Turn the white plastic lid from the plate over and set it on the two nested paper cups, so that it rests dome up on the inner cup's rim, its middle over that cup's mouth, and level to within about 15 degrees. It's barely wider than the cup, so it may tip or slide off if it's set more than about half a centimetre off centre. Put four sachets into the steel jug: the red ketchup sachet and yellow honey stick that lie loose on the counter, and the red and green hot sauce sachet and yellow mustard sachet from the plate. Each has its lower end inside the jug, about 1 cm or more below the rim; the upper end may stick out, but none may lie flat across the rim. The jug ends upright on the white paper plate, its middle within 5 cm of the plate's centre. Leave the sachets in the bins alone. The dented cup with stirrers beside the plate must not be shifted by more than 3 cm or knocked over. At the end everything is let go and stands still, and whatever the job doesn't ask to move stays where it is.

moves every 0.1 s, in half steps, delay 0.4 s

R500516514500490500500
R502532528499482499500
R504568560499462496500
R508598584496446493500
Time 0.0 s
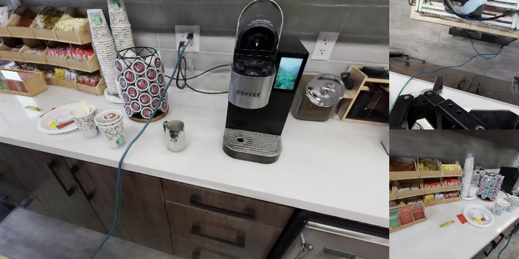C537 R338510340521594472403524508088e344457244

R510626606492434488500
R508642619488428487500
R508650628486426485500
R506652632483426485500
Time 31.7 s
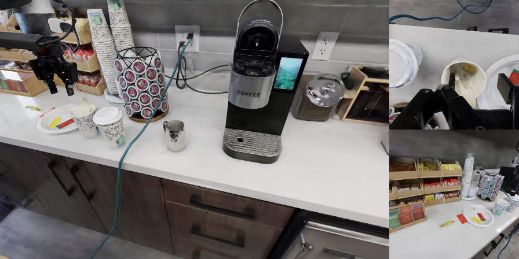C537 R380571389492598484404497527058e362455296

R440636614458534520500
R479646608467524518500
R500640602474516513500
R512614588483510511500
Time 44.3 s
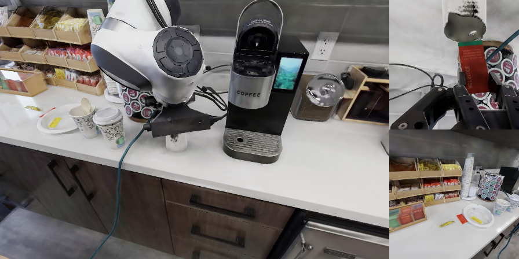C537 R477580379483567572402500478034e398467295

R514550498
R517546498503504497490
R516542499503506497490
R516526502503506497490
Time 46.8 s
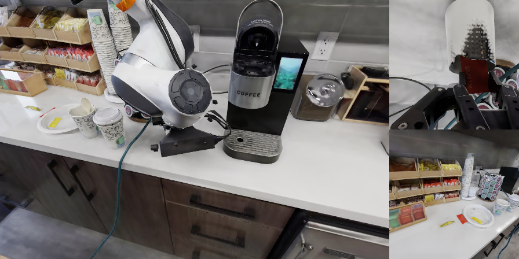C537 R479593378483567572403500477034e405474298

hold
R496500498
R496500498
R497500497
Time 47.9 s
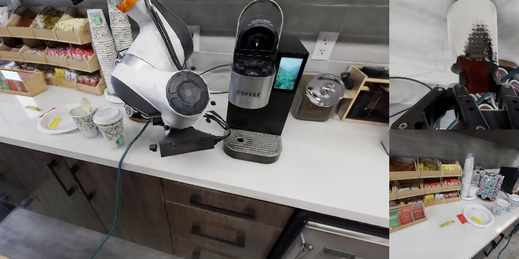C537 R479594379484567573402500478034e405474298

R500496497
R500496497
R499496499
R499496499
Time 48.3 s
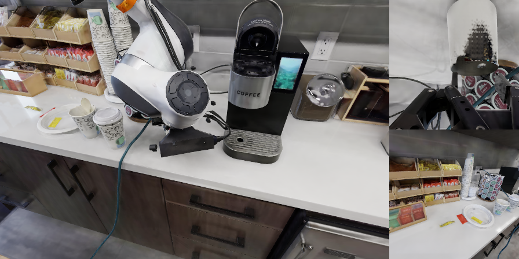C537 R479594379484567573402500478052e405474298

R497496500
R497496500
R497496500
R497476500
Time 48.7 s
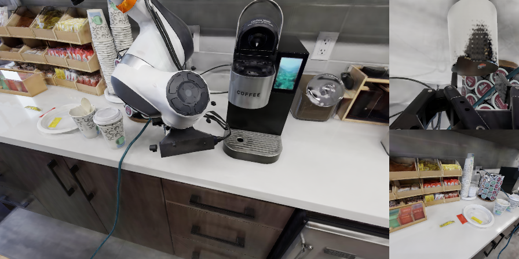C537 R479594379484567572402500478052e405473298

R497456500
R470436512499500501494
R441424523498500504494
R396420541
R361422554496502504500
R341426562493502504500
R331430563491504503500
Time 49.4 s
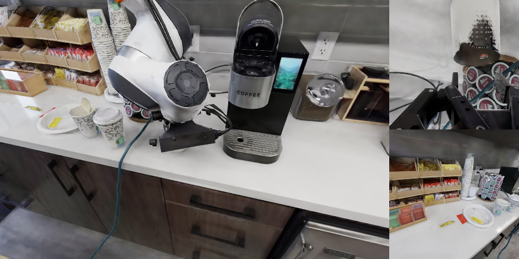C537 R478587381485566573402502478046e400470297

R330438562484506501500
R332448558479506498500
R332462558468508498500
R332474558459506498500
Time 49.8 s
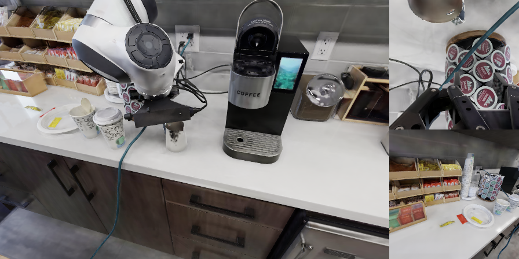C537 R454575393483568572403500477046e386461296

R344490557452508496500
R390496541462508495500
R404506538462508495500
R439510525469508496500
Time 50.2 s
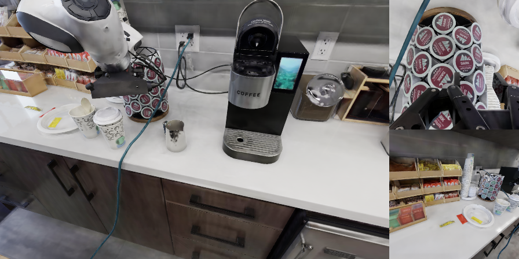C537 R431569402484576563402497479046e373456294

R431520532460510496500
R445518533466510493500
R417526549456508495500
R434524546465508498500
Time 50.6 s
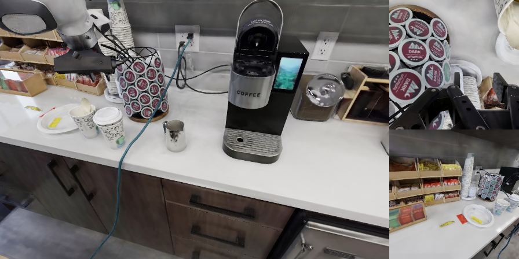C537 R412569409487588546402495480046e366455294

R412542556455508496500
R397560560445510494500
R377582562438510490500
R364596566437510488500
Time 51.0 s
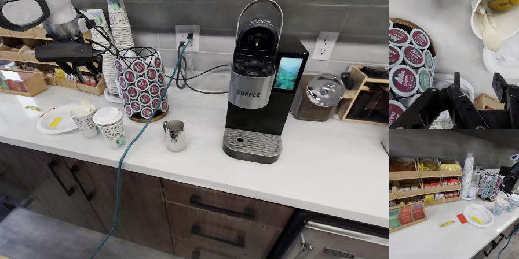C537 R399571411491595529401496484046e365456297

R367612563439510489500
R373620557441508487500
R390622552447508487500
R400622548451508489500
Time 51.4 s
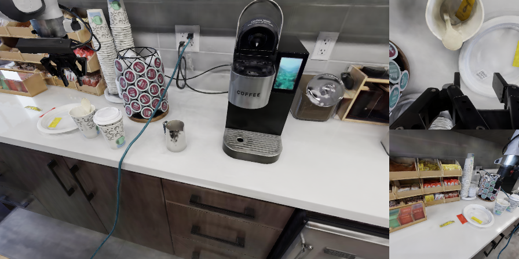C537 R379579415495600501401495487046e365461309

R421608545459508489500
R437596541465508489500
R462572536476506489500
R478554532482506490500
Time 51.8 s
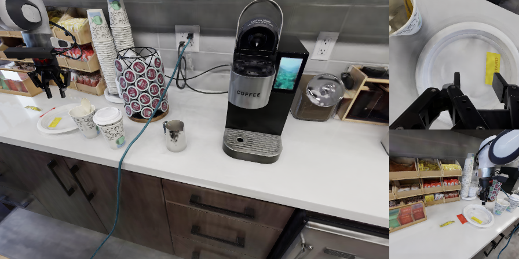C537 R356594418500596473401496489046e363475328

R498534527489506491500
R511518523493506493500
R518510522496506493500
R521506516497506491500
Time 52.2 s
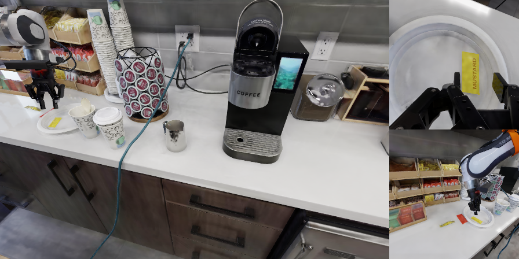C537 R345606419501591459401497490046e359488340

R519508515499504493500
R517510512499504493500
R517512509497504491500
R517512509496504493500
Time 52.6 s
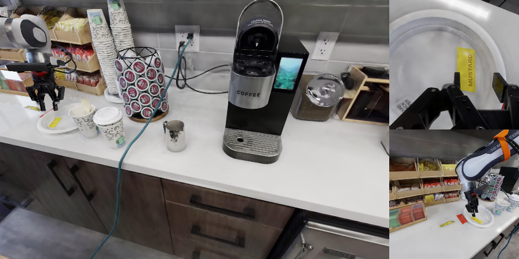C537 R344607421501590457401497490046e358493343

R517512509497504494500
R515512510499504493500
R515512510499504493500
R517512512499504493500
R515512510499504493500
R515512510499504493500
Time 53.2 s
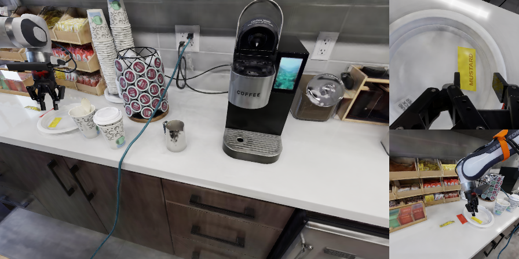C537 R344607421501590457401497490046e358493343

R517512512499504493500
R517512512499504493500
R515512510499504493500
R515512510499504493500
R517512512499504493500
R517512512499504493500
R515512510499504493500
R515512510499504493500
R515512510499504493500
R515512510499504493500
R517512512499504493500
R514510509497504494500
R510508507
R506506506
R508520509499498499506
R510536510499496499506
R510550510
